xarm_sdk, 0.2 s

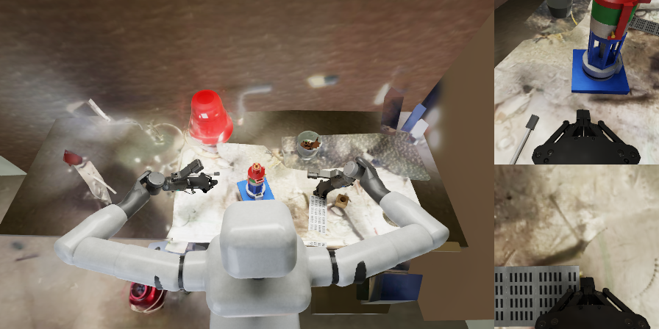R 391 -297 8, 8 42 -91, 98 -18 0, 0. L 404 154 123, 26 -83 -50, -95 -30 0, 0. Camera -124 25 1135, 52 -1 -86, -3 -100 -1
right.set_servo_cartesian([391.3, -297.3, 8.3, 179.8, -25.0, 79.8])
right.set_gripper_position(0)
left.set_servo_cartesian([403.8, 153.7, 122.8, 179.8, -60.0, -72.3])
left.set_gripper_position(0)

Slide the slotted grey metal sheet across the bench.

right.set_servo_cartesian([377.1, -291.3, 7.4, 179.8, -25.0, 81.8])
left.set_servo_cartesian([403.9, 153.6, 122.8, 180.0, -60.0, -72.5])
